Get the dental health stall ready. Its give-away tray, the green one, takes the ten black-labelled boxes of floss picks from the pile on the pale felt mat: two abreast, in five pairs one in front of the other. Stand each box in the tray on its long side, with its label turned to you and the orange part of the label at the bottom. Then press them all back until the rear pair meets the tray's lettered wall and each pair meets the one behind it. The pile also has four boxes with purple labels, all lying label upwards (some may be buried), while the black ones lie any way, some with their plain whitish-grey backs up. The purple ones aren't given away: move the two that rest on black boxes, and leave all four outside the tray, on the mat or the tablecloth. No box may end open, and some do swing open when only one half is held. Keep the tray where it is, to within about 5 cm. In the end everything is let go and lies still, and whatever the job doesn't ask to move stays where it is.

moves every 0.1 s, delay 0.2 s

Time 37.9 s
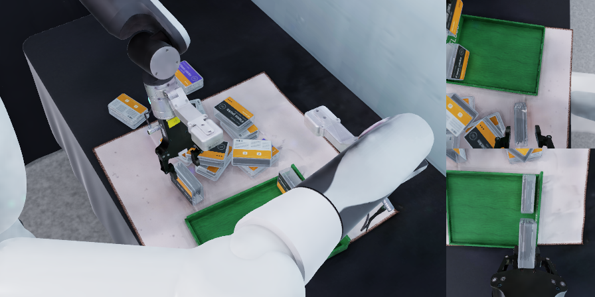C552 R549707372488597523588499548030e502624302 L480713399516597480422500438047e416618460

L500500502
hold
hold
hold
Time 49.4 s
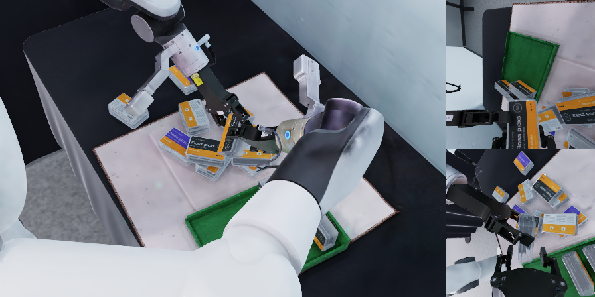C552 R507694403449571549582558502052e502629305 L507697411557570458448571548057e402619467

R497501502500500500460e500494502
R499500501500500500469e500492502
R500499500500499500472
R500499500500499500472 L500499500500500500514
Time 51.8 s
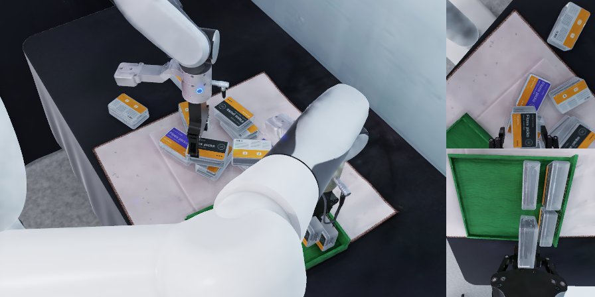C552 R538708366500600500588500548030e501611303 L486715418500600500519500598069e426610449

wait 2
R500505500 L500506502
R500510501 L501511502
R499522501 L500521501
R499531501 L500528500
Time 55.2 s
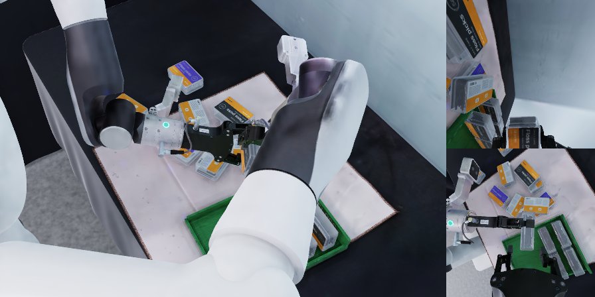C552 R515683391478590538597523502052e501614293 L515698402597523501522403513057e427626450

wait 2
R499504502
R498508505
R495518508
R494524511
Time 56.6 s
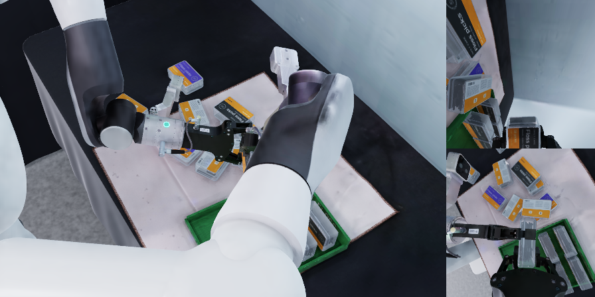C552 R514693395479590538597522502030e501616298 L516698402598522501521403513057e426627451

R504499500 L495499500500500500512
R509501499 L489498500
R517503493501499500490 L483498501498499503500
R521505487 L479499502495499505500
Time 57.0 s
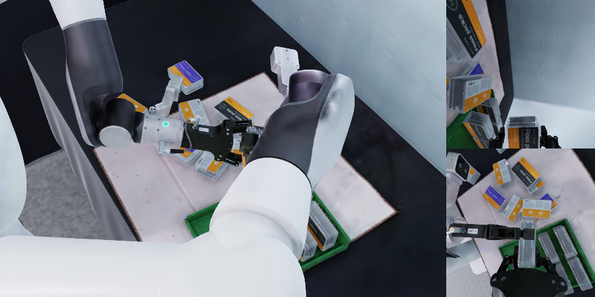C552 R514693395478590538597523502030e501613299 L515697402598522501521403514069e426627451

R521506476501496498490 L489501505487496510500
R517506468502493497490 L499506508481494516500
R512506466504491496490 L509505512474488521500
R509508467505489495490 L513507515469483526500e483495513
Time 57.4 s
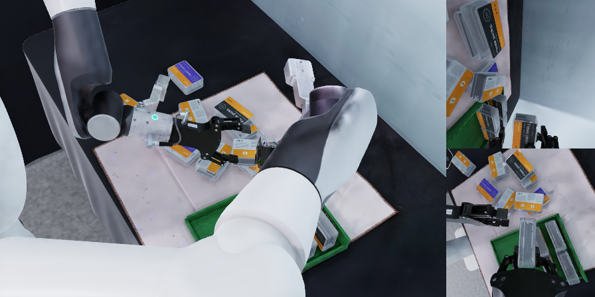C552 R521695389478590538597521508030e501613296 L509699404594534501532409528069e421625456

R503509474505487495490 L518506516469478527500e491501507
R500509480505487495490 L518508518470475528500
R493509490505487495490 L518508515473471528500
R489510496505487495490 L518509515476468529500
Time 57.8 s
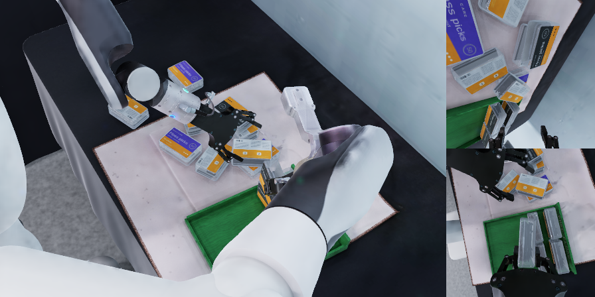C552 R524699378477588541596512526030e500614287 L513704410573569502547449572069e417623458

R484510506505488495490 L517509510482472525500
R482509513504491496490 L515509510487474521500
R484510512502493498490 L511513506492481515500
R488512510501495498490 L508516504496487511500
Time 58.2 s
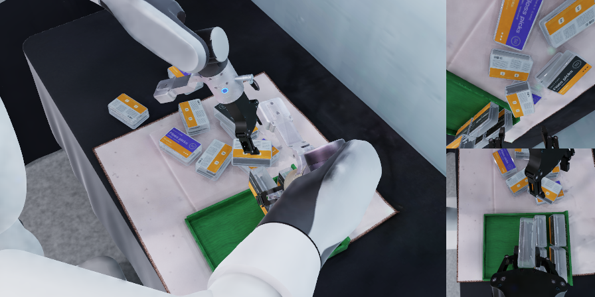C552 R520702378477587543590503543030e499615285 L518709417539592500520491598069e425626451

R495509505 L503514501498493506500
R497505501 L502508499
R500502500 L500504499e503495497
L500502498e503494497
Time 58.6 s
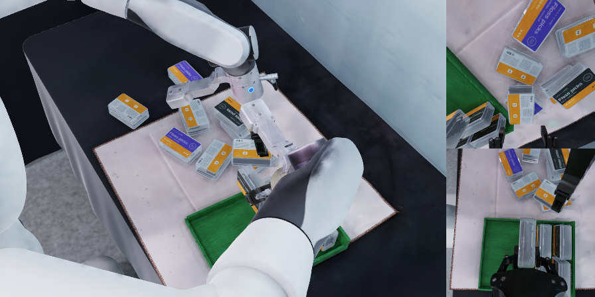C552 R516706381476587543588500548030e500616286 L521714418527596500504499600069e432629443

hold
hold
hold
R500505499 L500505499
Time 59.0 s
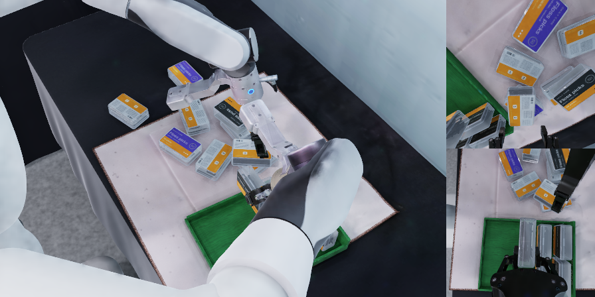C552 R516706381476587543588500548030e500617287 L521715418527596500504499600069e433628442

R500510498 L501510499
R500522497 L500521499
R500532498 L500529499499500501500
R499534498 L499527499
R498530498 L499519499
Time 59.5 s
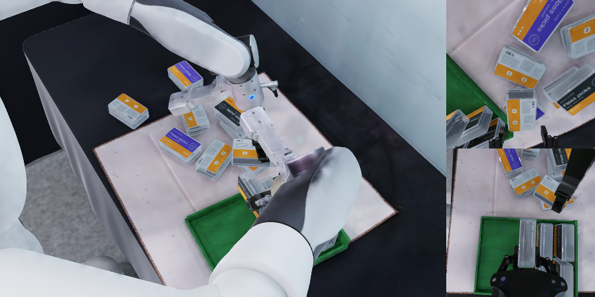C552 R516710381477587544587499548030e500618287 L522718418528596500504499600069e433630441

R498519499 L499509499500501500460
R498511499 L499504499500501500460
R500504500500500501514 L499501500500500500460
R500501499500500501509 L499501500500500500460
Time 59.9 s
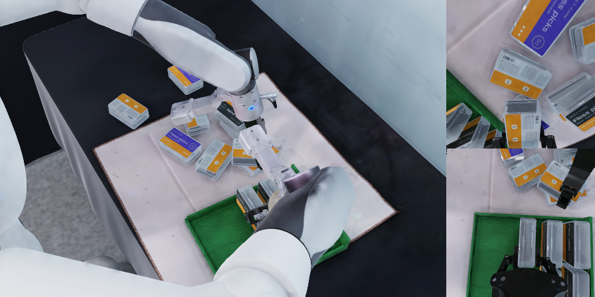C552 R516722380476587543588500548030e501623290 L522726418527596499505500600058e434634439

R500500500500500500507 L499496500500500501460e501493500
R499499500 L499490500500500501460e501489501
R500491499 L500476498499497500490
R501483498 L500466497497494500490
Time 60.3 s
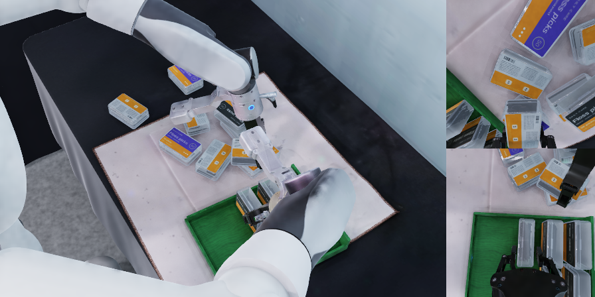C552 R516722380476587543587500549038e501624290 L521725418526596499504500600057e434632439

R504473495503498497500 L502467493492486500490
R506466493505496494500 L502474490489478500490
R509469488508493487500 L501483484484469502490
R510476485511490482500e486497459 L501489481480462504490
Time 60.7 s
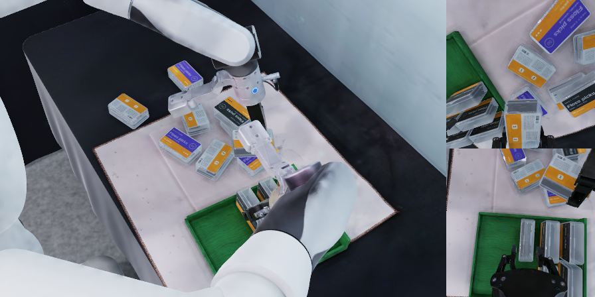C552 R516715379477586545586497551038e500621286 L522714416526596496487508599057e433628442

R509480481512487477515e481502453 L500492479479458507490
R509479482514485472515 L500493478478457509490
R506477485513484470510 L501492476477457510490
R505478486511485469500 L501492478477457512490
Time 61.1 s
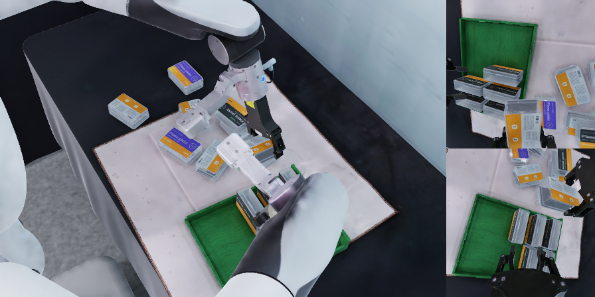C552 R521705373494583556569463562046e495619270 L523709408526595483435530570057e432631443

R502478490508486467500 L501492478478458514490
R500479492507488466500 L501492478478458516490
R498478498505489465500 L501492476478459518490
R496479500503490465500 L501492477478460519490e503508493
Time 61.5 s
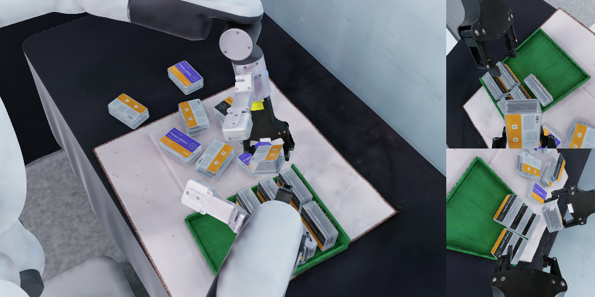C552 R524697369518570569526429565052e485620255 L523705400525592468404527504057e431636443

R493480505502492468500 L501492477480463519490e503507493
R492484507500494471500 L502493482483467518490
R492491510499495477500 L501494484486475515490
R495496511499497483500e508505507 L500496487489481512490
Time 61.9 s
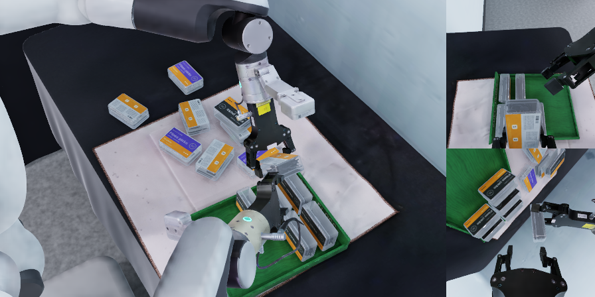C552 R524688369538554575483424563052e479623248 L524702392523587456413498451057e432640440

R499500510499498491500e509506508 L501497492494489506490
R500505508499499497500 L501498495497496502490
R502503504 L500499497
R500501502 L500499498
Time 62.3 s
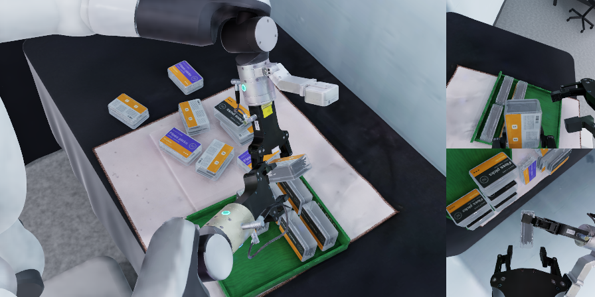C552 R522685374547543577460433562052e481624250 L524701387522583450433475430057e433644437

Le501494502
Le501494502
L501500502
hold
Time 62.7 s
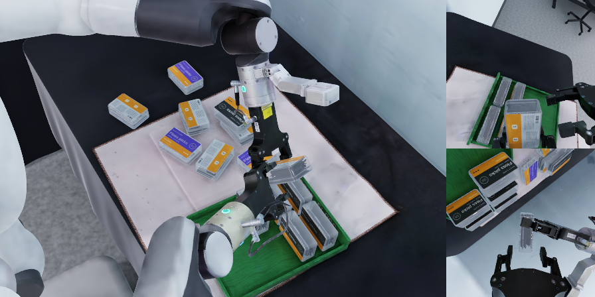C552 R522686375547543577459433562052e482624252 L524700386522583448434474430057e433643437

hold
R503502504
R506504507
R509509514
R512512520
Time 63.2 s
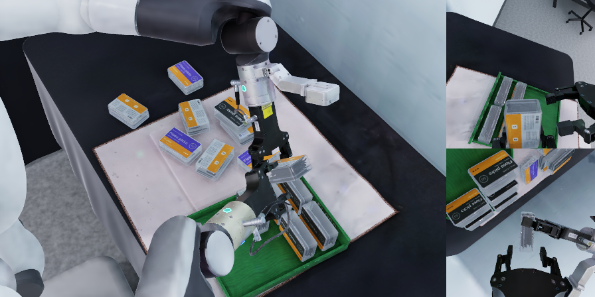C552 R523686376548543577459433562052e484624253 L524700387522583449434474430057e433643437

R509510517500500501489
R505506511500500501489
R502503505500500500460
R500501502500500500460 Le501493502
